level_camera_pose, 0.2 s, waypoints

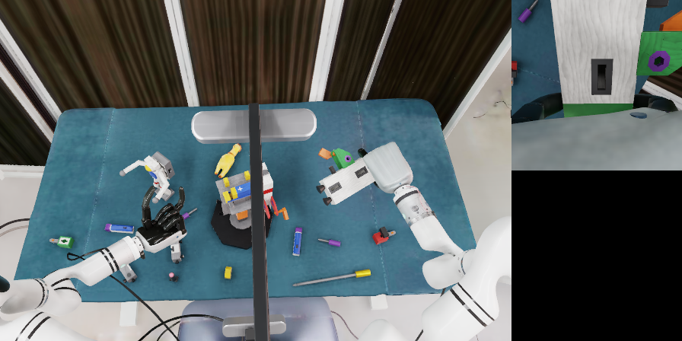R 282 907 517, -19 90 40, -48 -44 76, 66, tips -13 87 133, -25 140 150, -24 69 86, -40 74 74, -55 78 62. L -219 889 447, 16 -55 82, 69 65 31, 73, tips -11 80 136, 2 143 152, 10 72 83, 28 75 80, 45 79 71. Camera 1238, -1 87 49, 100 1 0
R570727379481590540452456576066t500500500i500500500m500500500r500500500l500500500 L445722362516445582569565531073t500500500i500500500m500500500r500500500l500500500

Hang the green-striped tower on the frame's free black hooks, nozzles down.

R564722379475587544444451566018 L448720363525439575567567532084t500499500i500501500
